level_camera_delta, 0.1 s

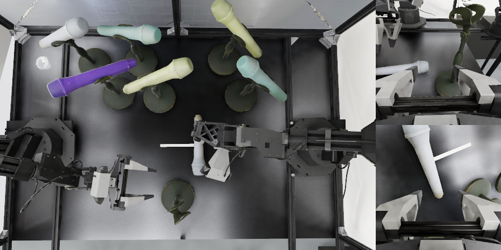R 64 813 30, -36 93 5, -89 -36 27, 64. L -97 750 -110, 96 27 -11, -10 -5 -99, 65. Camera 927, 1 100 8, 100 -1 0

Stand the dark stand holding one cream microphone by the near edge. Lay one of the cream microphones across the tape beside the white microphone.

R495495510496511512501 L506479525501500506501
